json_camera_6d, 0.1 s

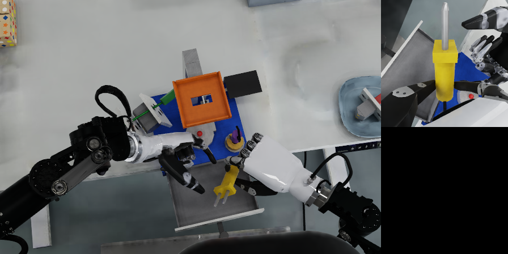R 79 95 1065, -73 25 64, -55 -77 -32, 21, tips -15 123 191, -16 172 200, -26 128 150, -48 134 144, -69 139 137. L 32 91 1061, 87 49 2, 29 -55 79, 82, tips 57 105 193, 57 206 200, 60 136 146, 80 139 136, 101 145 128. Camera 1181, 0 -29 -96
{"right": {"position": [0.079, 0.095, 1.065], "rotation": [-0.412, 0.585, -0.698, -0.547, -0.772, -0.324], "gripper": 0.021, "thumb": [-0.015, 0.123, 0.191], "index": [-0.016, 0.172, 0.200], "middle": [-0.026, 0.128, 0.150], "ring": [-0.048, 0.134, 0.144], "little": [-0.069, 0.139, 0.137]}, "left": {"position": [0.032, 0.091, 1.061], "rotation": [-0.395, 0.681, 0.617, 0.288, -0.546, 0.787], "gripper": 0.082, "thumb": [0.057, 0.105, 0.193], "index": [0.057, 0.206, 0.200], "middle": [0.060, 0.136, 0.146], "ring": [0.080, 0.139, 0.136], "little": [0.101, 0.145, 0.128]}}

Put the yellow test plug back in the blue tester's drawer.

{"right": {"position": [0.077, 0.097, 1.065], "rotation": [-0.409, 0.581, -0.704, -0.546, -0.774, -0.321], "gripper": 0.002, "thumb": [-0.015, 0.123, 0.191], "index": [-0.016, 0.172, 0.200], "middle": [-0.026, 0.128, 0.150], "ring": [-0.048, 0.134, 0.144], "little": [-0.069, 0.139, 0.137]}, "left": {"position": [0.036, 0.092, 1.059], "rotation": [-0.397, 0.675, 0.623, 0.300, -0.546, 0.782], "gripper": 0.086, "thumb": [0.057, 0.105, 0.193], "index": [0.057, 0.205, 0.200], "middle": [0.060, 0.136, 0.146], "ring": [0.080, 0.139, 0.136], "little": [0.101, 0.145, 0.128]}}
